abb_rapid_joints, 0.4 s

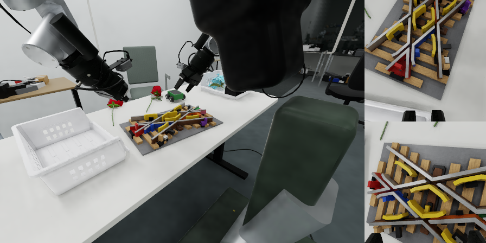R joints -11 -25 28 -130 -18 73 -48, 279 -64 189, 42 39 -82, 10 -92 -39, 87. L joints -69 103 -99 -117 -25 -22 19, 243 270 240, 14 -60 -79, -97 -22 0, 17. Camera -295 509 447, 62 -62 -48, -70 -71 0
T_ROB_R: MoveAbsJ [-11.0,-25.2,27.7,-129.5,-17.5,72.9,-48.2], vmax, fine, tool0;
T_ROB_R: g_MoveTo 87.2;
T_ROB_L: MoveAbsJ [-69.2,102.6,-98.8,-116.7,-25.4,-22.1,18.7], vmax, fine, tool0;
T_ROB_L: g_MoveTo 16.6;

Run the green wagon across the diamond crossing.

T_ROB_R: MoveAbsJ [-11.1,-25.1,27.6,-129.9,-17.3,73.2,-48.0], vmax, fine, tool0;
T_ROB_R: g_MoveTo 87.8;
T_ROB_L: MoveAbsJ [-69.1,103.2,-98.6,-116.6,-25.3,-22.7,18.9], vmax, fine, tool0;
T_ROB_L: g_MoveTo 15.9;
